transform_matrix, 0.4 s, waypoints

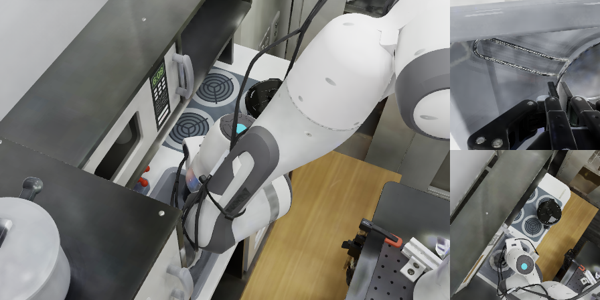R 533 69 31, 29 9 -95, 4 99 11, 9. Camera 225 531 1034, 25 -53 -81, -90 -43 0
matrix: -0.956 0.038 0.291 0.533 0.067 0.993 0.092 0.069 -0.286 0.108 -0.952 0.031; gripper: 0.009

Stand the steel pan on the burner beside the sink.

matrix: -0.958 0.041 0.283 0.529 0.087 0.984 0.154 0.073 -0.272 0.173 -0.947 0.035; gripper: 0.000
